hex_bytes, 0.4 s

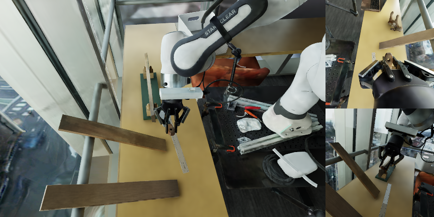R 33 592 338, -1 80 -59, -99 -11 -13, 31. Camera 827, 0 80 60, 100 0 0

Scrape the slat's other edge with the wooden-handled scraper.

87441CBD589C5A0848FF9
